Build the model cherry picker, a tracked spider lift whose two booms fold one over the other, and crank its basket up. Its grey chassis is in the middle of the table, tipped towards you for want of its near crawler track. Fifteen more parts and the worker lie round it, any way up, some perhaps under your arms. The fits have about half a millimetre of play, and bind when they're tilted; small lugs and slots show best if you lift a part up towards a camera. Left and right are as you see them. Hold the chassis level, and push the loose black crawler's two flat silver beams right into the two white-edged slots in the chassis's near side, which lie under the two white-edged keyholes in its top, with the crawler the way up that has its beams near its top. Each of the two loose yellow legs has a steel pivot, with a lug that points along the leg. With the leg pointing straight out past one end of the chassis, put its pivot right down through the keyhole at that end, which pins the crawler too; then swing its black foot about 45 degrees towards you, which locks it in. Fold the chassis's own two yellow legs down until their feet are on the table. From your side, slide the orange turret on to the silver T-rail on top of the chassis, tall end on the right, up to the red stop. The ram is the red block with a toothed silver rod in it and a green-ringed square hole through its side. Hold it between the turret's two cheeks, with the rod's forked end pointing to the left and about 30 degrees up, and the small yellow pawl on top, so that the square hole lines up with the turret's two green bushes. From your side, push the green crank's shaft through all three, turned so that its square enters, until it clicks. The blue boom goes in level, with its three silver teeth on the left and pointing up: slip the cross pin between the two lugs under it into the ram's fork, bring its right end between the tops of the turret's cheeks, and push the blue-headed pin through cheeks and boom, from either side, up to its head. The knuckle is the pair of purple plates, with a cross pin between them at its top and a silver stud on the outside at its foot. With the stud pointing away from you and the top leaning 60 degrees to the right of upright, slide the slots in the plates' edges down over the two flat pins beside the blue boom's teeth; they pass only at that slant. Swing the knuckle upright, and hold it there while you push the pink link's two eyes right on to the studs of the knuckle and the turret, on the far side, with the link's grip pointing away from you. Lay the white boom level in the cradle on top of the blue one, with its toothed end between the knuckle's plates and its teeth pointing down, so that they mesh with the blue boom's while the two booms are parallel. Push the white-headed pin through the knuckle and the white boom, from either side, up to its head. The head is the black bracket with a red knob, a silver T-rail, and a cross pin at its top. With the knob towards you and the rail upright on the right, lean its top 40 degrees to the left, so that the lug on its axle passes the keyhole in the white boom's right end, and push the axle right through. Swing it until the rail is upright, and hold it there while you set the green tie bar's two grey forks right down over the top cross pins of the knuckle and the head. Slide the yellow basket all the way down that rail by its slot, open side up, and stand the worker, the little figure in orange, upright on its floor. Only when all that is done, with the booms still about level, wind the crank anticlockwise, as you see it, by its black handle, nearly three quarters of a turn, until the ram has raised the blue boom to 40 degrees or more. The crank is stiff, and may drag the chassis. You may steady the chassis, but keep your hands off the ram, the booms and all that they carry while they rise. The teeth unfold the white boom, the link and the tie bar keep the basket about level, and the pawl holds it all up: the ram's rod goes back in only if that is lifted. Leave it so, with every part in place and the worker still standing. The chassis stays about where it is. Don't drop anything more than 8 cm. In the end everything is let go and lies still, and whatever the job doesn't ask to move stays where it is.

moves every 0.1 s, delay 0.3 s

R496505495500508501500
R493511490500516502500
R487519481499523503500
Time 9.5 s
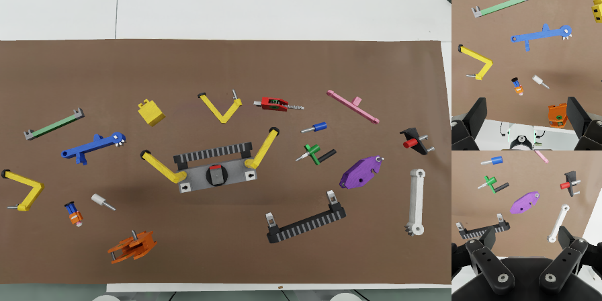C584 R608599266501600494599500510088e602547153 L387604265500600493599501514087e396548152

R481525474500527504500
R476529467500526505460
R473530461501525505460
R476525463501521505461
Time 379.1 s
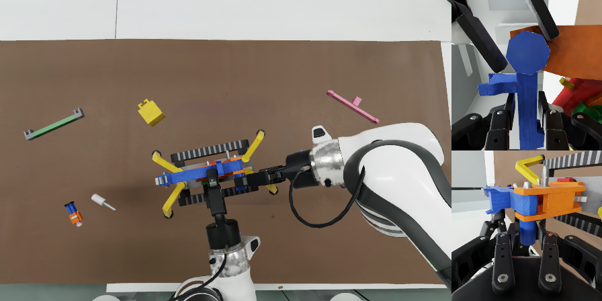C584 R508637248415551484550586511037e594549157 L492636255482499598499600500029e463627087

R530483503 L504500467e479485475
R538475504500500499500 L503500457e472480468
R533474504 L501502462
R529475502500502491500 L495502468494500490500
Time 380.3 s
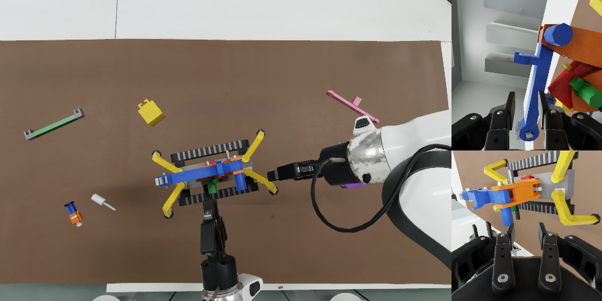C584 R529632251437577488577563502037e597546148 L490630237487512599525597492029e447611073

R545502497500515480540 L467509492480500474500
R536501497501512486540 L476511493483500480500
R537504494501512488529 L478512494484500482500
R540508492501513488517 L479511496485500483500
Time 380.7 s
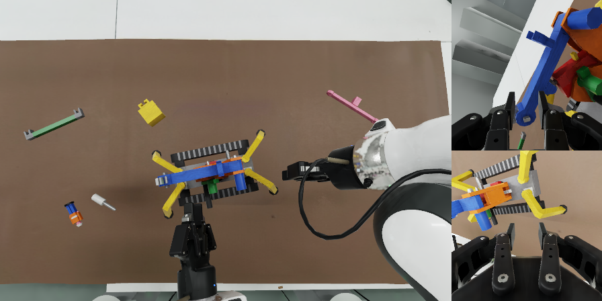C584 R540633251457590492590542489049e597546144 L480626236492527596549585480029e438595073

R541509491501513488505 L478508497486500484500
R544511490502514489500 L476506497486500485500
R545512490502514490500 L476507497485500485500
R546513490502514490500 L476508497485500485500
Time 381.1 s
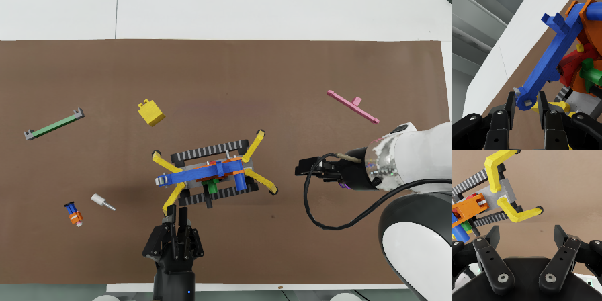C584 R551636252469595495593530477078e598545141 L473625235496539592563572472029e428583075

R535509490503511492500 L483511497487500489500
R534510490503511493500 L483512498487499490500
R536511490503512493500 L481510498487498489500
R541515490503514492500 L476507499486497488500
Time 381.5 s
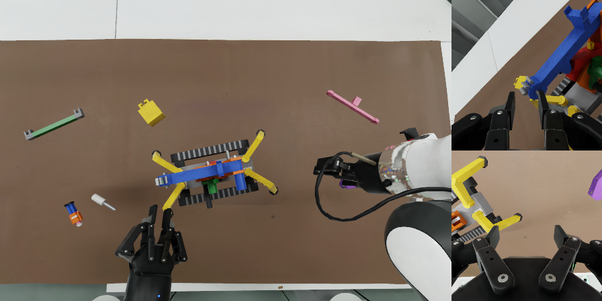C584 R564641251478598498591520464078e598545139 L465622235502547588573559467029e418575077

R534511491503511493500 L481508498488498491500
R534513491504512493500 L480509498487498490500
R535514491505513492500 L478509498486497489500e463483514
R538517491505514491500 L475507499485497488500e462484514
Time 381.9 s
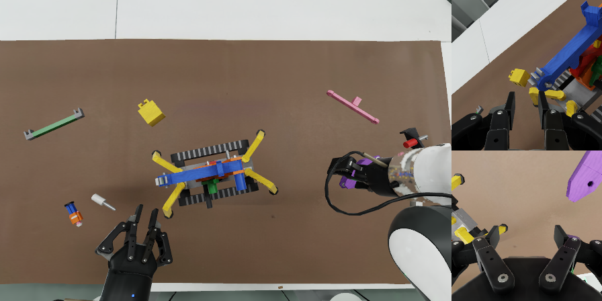C584 R575647250485599500587513453078e598545137 L458620235505554584580548465029e409570079

R540520491506516489500 L471505499483496487500
R540522491508517488500 L468505500482495486500
R531517492507514490500 L475506500484496488500
R527517492509514488500 L473502501484495487500
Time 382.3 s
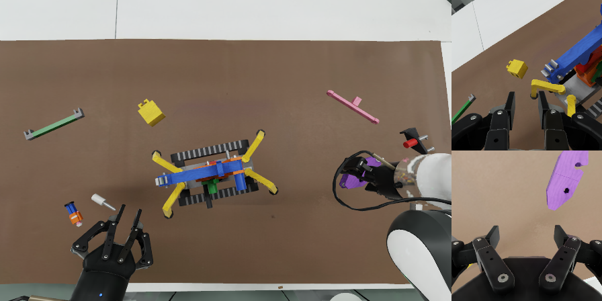C584 R586653249494600503581507441078e598545136 L450618235508562578587534465029e399568081

R527517494510516486500 L469498501482494486500
R524525496511514486500 L466496501481493486500
R522532497510511488500 L467495501481492486500
R517530498507507492500 L475496501485494489500
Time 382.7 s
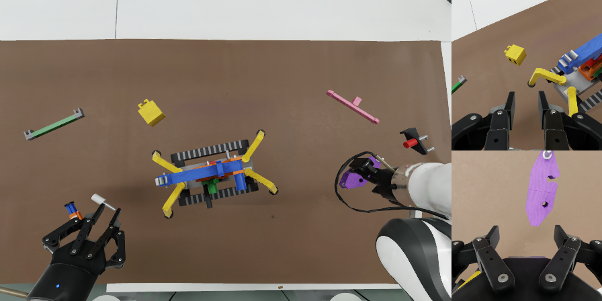C584 R596661249508599509570501429078e597545136 L440618235513571569593515467029e391566083

R510521500505504496500 L475497501484493488500
R504511502503501499500 L472498503482492487500
R501503504 L467498505479490487500
R501500504 L463498508478489487500
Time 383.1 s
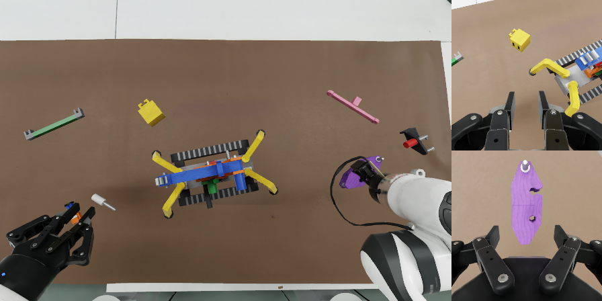C584 R601670248520597515563499422078e595545137 L430616236517579559597498475029e387565084

R501499503 L464500511477487488500
R501500503 L466502512476486488500
L469505513475485489500
L472506513475485489500
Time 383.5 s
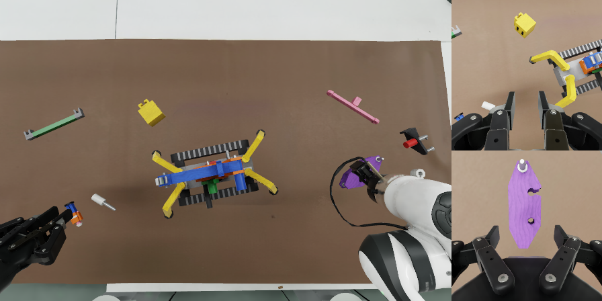C584 R601670248520597516563499422078e595545138 L419614235523586546597481487029e386563087

L476508513475484490500
L478510513474484491500
L481512512474483492500
L484513512474483492500
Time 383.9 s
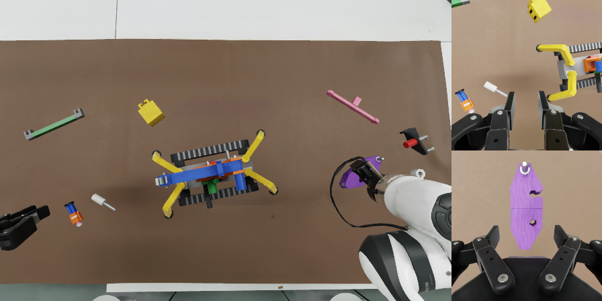C584 R601670249520596517563500422078e595545138 L409614236527591531595470505029e388557096

L489516511478486494500
L494516510483490496500
L497516509487492497500
L499514506489494497500
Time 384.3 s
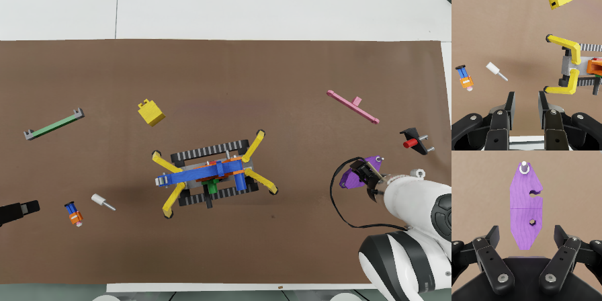C584 R602671249520596517563500422078e595545138 L404617237530594515590467526029e390552107

L499513504491494497500
L499512503491494497500
L499512504491494497500
L499510504492496498500
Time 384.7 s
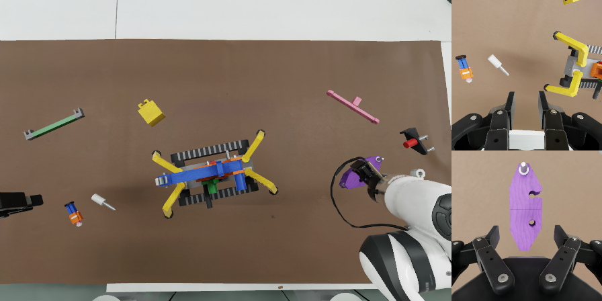C584 R602671249520596517563500422078e595545138 L403621239531595509588468534029e391550113

L500508504494497498500
L500506504495497498500
L500504504495497498500
L500504504495498498500
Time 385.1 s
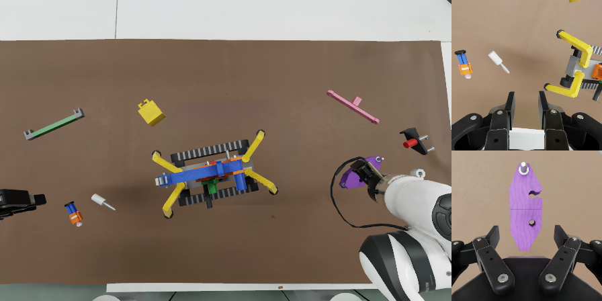C584 R602671249520596517563500422078e595545138 L403623239531595506587469537029e391549115

L500504503496498498500
L499504504496498499500
L499503504497499499500
L500501502
